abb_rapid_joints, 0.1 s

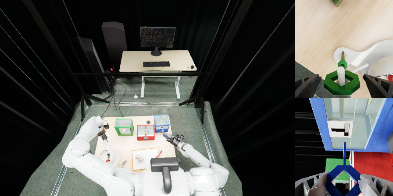R joints -80 -46 37 -75 121 16 40, 423 -94 120, 64 77 0, 0 0 -100, 40. L joints 142 34 -104 -79 -54 29 -50, 396 467 190, -2 2 -100, -80 -61 1, 55. Camera -57 72 1274, 64 -1 -77, -3 -100 -1
T_ROB_R: MoveAbsJ [-79.7,-46.4,37.3,-74.6,120.7,16.1,40.3], vmax, fine, tool0;
T_ROB_R: g_MoveTo 39.8;
T_ROB_L: MoveAbsJ [141.6,34.1,-103.8,-78.7,-54.2,29.0,-49.7], vmax, fine, tool0;
T_ROB_L: g_MoveTo 54.9;

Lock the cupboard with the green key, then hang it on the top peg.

T_ROB_R: g_MoveTo 0.0;
T_ROB_L: MoveAbsJ [138.8,34.1,-103.0,-79.6,-53.4,30.0,-51.4], vmax, fine, tool0;
T_ROB_L: g_MoveTo 55.0;
